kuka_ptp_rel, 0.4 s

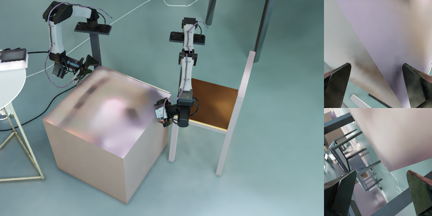R joints -17 148 68 -48 -47 -37, 220 -238 483, -18 83 -53, -6 -55 -83, 86. L joints 3 191 166 -75 59 48, 477 176 438, -5 -86 -50, -61 -38 70, 86. Camera 1708 303 1802, -68 -6 -73, -12 99 4

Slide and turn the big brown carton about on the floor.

R: PTP_REL {A1 1.68, A2 -0.15, A3 0.12, A4 1.11, A5 0.14, A6 3.42}
R: GRIP(87.0)
L: PTP_REL {A1 -0.94, A2 0.71, A3 1.33, A4 0.44, A5 -0.13, A6 -1.51}
L: GRIP(86.7)
